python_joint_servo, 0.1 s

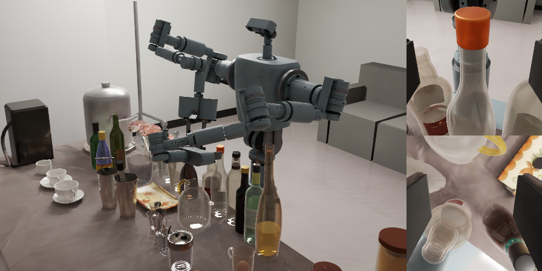R joints 19 94 -2 -84 98 79 52, 403 41 311, 21 16 -96, 60 -80 -1, 52. L joints -13 89 -143 42 -10 121 115, 407 160 297, -91 -33 -26, -34 94 0, 70. Camera 1333 1480 958, -52 -78 -34, -83 56 0
right.servo_j([0.340, 1.649, -0.042, -1.460, 1.712, 1.373, 0.901])
right.gripper.move(0.052)
left.servo_j([-0.235, 1.553, -2.495, 0.737, -0.179, 2.117, 2.010])
left.gripper.move(0.070)

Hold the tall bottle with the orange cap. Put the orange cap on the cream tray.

right.servo_j([0.374, 1.708, 0.014, -1.445, 1.730, 1.385, 0.853])
left.servo_j([-0.235, 1.559, -2.496, 0.730, -0.183, 2.120, 2.004])
left.gripper.move(0.069)
